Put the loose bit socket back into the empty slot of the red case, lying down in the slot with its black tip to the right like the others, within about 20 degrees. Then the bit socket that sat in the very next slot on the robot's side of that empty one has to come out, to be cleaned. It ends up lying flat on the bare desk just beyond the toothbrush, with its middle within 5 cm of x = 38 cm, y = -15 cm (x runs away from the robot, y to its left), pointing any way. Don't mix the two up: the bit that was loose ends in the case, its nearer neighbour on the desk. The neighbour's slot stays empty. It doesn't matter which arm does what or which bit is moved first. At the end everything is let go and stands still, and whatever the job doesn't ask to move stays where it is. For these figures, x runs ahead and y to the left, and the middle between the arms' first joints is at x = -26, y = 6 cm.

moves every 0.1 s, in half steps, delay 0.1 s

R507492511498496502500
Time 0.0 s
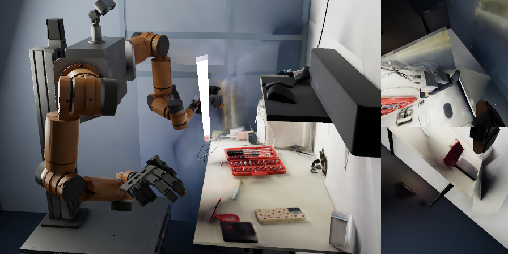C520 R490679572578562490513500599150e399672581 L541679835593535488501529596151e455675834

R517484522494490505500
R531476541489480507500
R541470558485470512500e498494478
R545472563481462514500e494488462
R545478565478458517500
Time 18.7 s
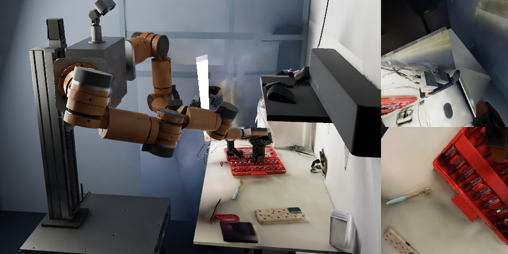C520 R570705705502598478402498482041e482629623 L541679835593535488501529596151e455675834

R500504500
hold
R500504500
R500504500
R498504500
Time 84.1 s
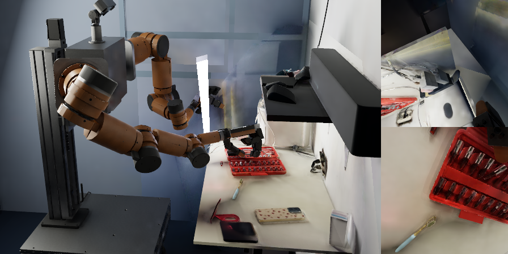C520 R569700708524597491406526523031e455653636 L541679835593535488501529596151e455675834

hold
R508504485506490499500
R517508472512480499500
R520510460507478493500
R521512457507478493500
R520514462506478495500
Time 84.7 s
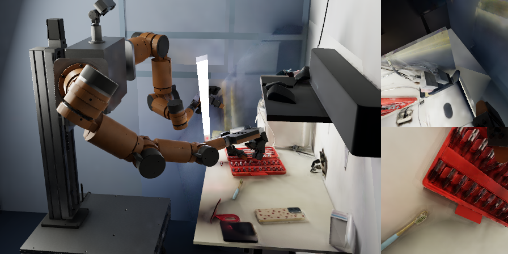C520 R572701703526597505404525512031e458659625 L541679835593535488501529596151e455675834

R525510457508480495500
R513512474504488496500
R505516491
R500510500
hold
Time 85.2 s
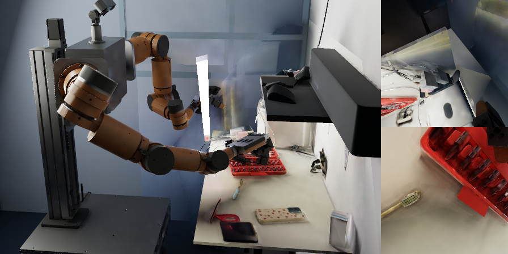C520 R575704697527595512404527501031e465659615 L541679835593535488501529596151e455675834

hold
hold
R500502500
R500504500
hold
hold
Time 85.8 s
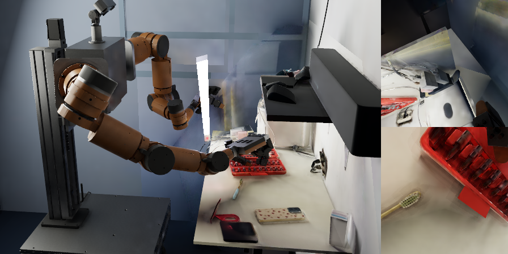C520 R575705697527595512404527501031e465659616 L541679835593535488501529596151e455675834

hold
hold
hold
R500502500
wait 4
R500502500
hold
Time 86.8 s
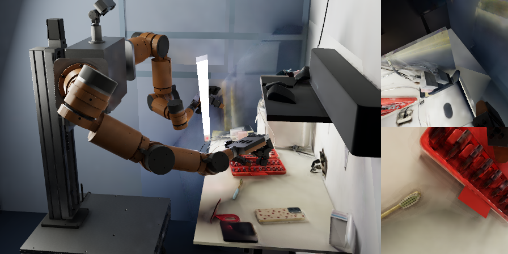C520 R575705697527595512404527501031e465659616 L541679835593535488501529596151e455675834

hold
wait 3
R500502500
hold
hold
hold
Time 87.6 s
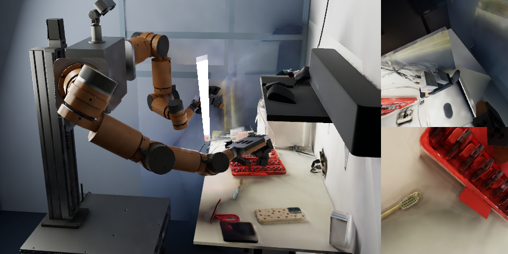C520 R575706697527595512404527501031e465659616 L541679835593535488501529596151e455675834

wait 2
R500502496
R501500492
R499500490
R497502488
R497502488
R499502490
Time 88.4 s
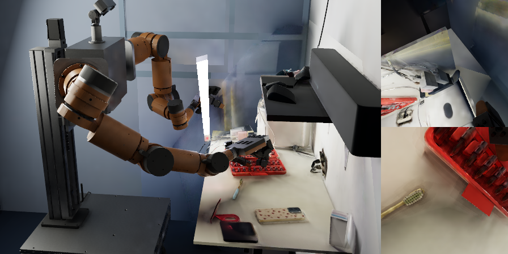C520 R574705695527595513404527501031e464660614 L541679835593535488501529596151e455675834

R499502494
hold
hold
hold
R497500494
R497500490
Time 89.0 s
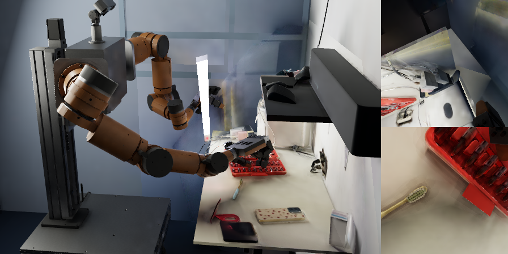C520 R574705694527595512404527501031e464661613 L541679835593535488501529596151e455675834

R500500498
R501500508
R501492510
R501482510
R499488506
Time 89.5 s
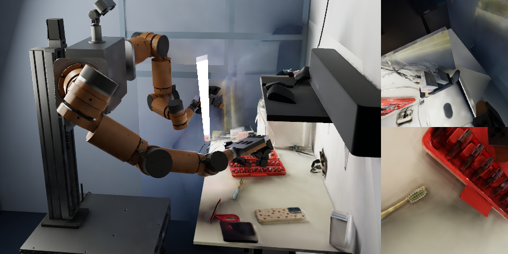C520 R574704694527595512404527501031e463661613 L541679835593535488501529596151e455675834

hold
hold
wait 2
R501500506490506503500
R503498512480512504500
R502494516480510504500
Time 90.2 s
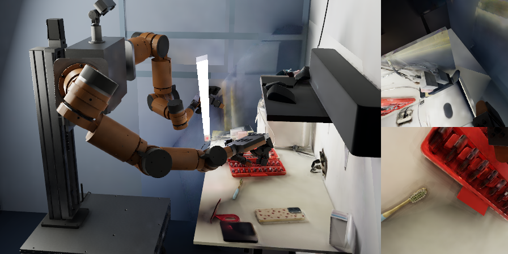C520 R574704695526596505403526503031e462661614 L541679835593535488501529596151e455675834

R502494518480510504500
R501498512488506501500
R497504508
R500506500
hold
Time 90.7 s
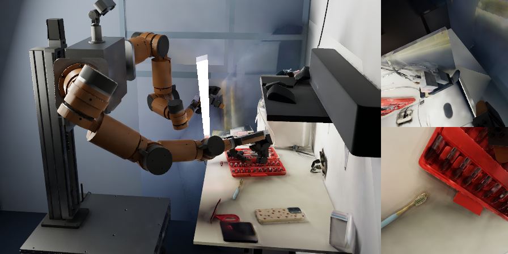C520 R575704698524597493403524506031e462660620 L541679835593535488501529596151e455675834

hold
hold
R500502500
hold
hold
hold
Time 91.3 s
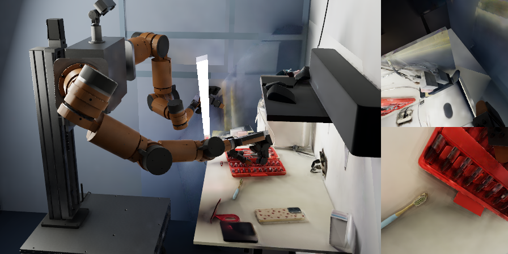C520 R575704698524597493403524506031e462660620 L541679835593535488501529596151e455675834

hold
hold
R500502500
R500504500
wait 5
R500502500
hold
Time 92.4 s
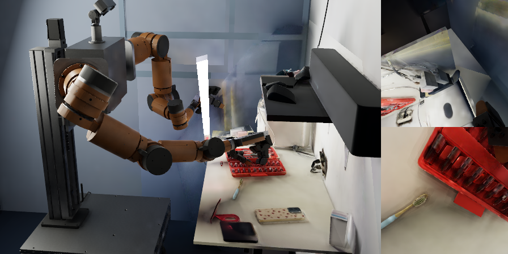C520 R575705698524597493403524506031e462659621 L541679835593535488501529596151e455675834

hold
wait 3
R500502500
hold
hold
hold
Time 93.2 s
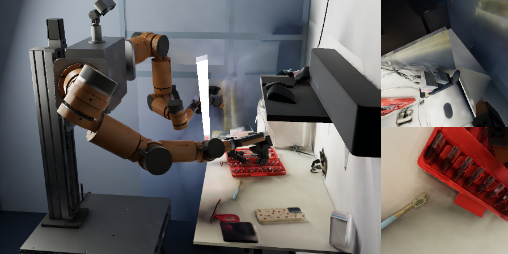C520 R575705698524597493403524506031e462659621 L541679835593535488501529596151e455675834

hold
R500500504
R499500508
R499500506
hold
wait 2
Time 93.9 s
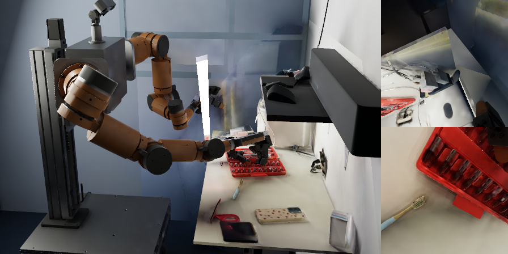C520 R575705699524597493403524506031e462659622 L541679835593535488501529596151e455675834

R500500502
R501500506
R500500504
hold
hold
hold
